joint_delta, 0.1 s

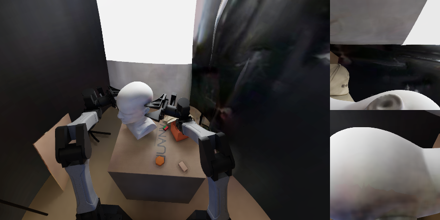R joints 19 121 86 42 -57 94, 434 79 265, 23 97 7, 5 6 -100, 73. L joints 14 124 93 33 68 -95, 533 205 258, 60 -80 2, 4 4 100, 73. Camera -63 -22 785, 70 1 -71, 4 -100 3

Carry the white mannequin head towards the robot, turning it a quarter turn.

R499519540508495530501 L508415379605591462499
